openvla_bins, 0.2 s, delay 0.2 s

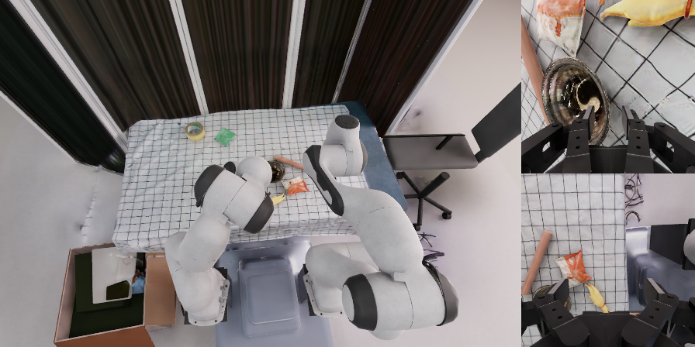R 251 13 1083, 0 50 86, 4 86 -50, 85. L 9 25 1371, 41 12 91, -63 75 19, 32. Camera 1250, -1 -50 -87

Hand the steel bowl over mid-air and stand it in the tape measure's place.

128 128 128 128 128 128 255 129 127 129 128 128 128 1
